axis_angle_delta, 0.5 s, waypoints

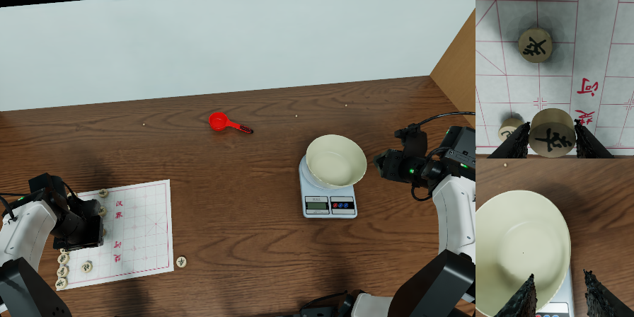R 338 -399 178, 67 12 -74, -13 -95 -27, 32. L 246 352 70, 0 1 -100, 5 -100 -1, 25. Camera 23 -15 813, 50 -3 -87, -10 -99 -2

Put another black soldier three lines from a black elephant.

right rotation: -0.35 -0.70 0.62 0.1; gripper: 3.2
left position: -1.8 0.8 -1.2; rotation: -0.27 -0.54 -0.80 2.2; gripper: 2.2
